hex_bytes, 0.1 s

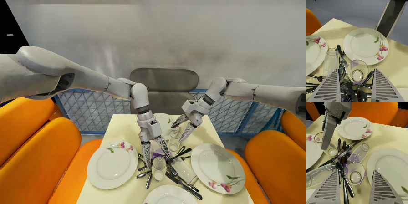R 137 553 472, -56 82 -14, -24 -1 97, 97. L 29 558 309, 29 82 -50, -87 1 -49, 97. Base. Camera 692, 0 58 81, 100 0 0

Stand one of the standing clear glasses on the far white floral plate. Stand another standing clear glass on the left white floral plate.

7AD7AE8AF8267EB8262FC7DE82C8817F07FC7E32F4800800800
